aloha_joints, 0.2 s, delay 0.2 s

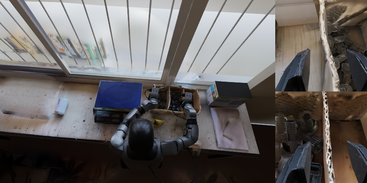R joints -32 -56 4 17 63 47 -8, 383 -330 90, 76 -11 -64, -14 -99 0, 47. L joints -80 -5 -44 51 -75 34 52, 412 -99 94, 74 -15 -66, -18 -98 2, 49. Camera -94 26 1112, 47 1 -89, 2 -100 0
[-1.397, -0.092, -0.770, 0.886, -1.304, 0.591, 0.903, 0.62, -0.565, -0.974, 0.068, 0.295, 1.091, 0.818, -0.148, 0.58]

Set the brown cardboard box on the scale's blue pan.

[-1.379, -0.107, -0.808, 0.928, -1.266, 0.561, 0.860, 0.35, -0.565, -0.946, 0.098, 0.333, 1.052, 0.769, -0.119, 0.35]
